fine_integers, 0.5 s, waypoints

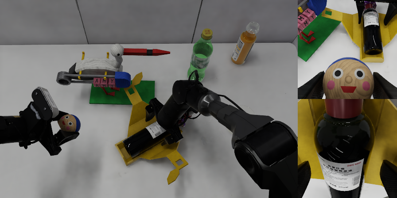R 316 -38 57, -11 34 -94, -85 -53 -9, 83. L 268 192 212, 35 -57 -74, -85 -53 1, 55. Camera -1 -13 879, 46 0 -89, 0 -100 0
31622,-3815,5732,-25208,13728,3829,8343,26789,19219,21247,23128,-12751,8856,5521

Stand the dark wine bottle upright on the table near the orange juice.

31496,-3377,4036,-25189,13620,3602,8422,26790,19219,21249,23128,-12751,8857,4373
